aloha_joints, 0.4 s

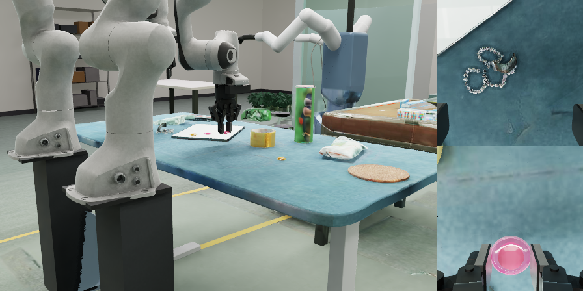R joints 17 20 7 -130 -3 150 73, 492 -28 61, 0 2 -100, -100 3 0, 27. L joints 6 -17 0 -146 0 130 52, 422 290 227, 0 0 -100, -100 3 0, 85. Camera -483 -1158 326, 63 75 -22, 77 -64 0
[0.105, -0.291, -0.008, -2.557, 0.002, 2.266, 0.903, 1.00, 0.304, 0.351, 0.117, -2.262, -0.054, 2.615, 1.269, 0.32]

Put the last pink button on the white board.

[0.105, -0.291, -0.008, -2.557, 0.002, 2.266, 0.903, 1.00, 0.363, 0.450, 0.116, -2.106, -0.077, 2.556, 1.341, 0.00]
